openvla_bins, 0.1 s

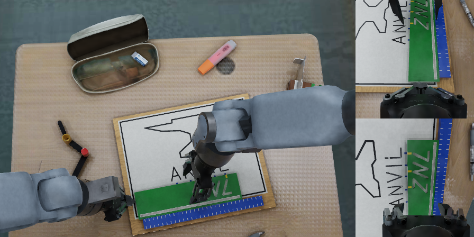R 25 162 1265, -26 51 82, 20 86 -47, 70. L -107 199 1294, 41 18 89, 19 94 -28, 0. Camera 1324, 0 -29 -96

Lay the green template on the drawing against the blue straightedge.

128 128 128 128 128 128 173 125 126 118 128 127 128 0
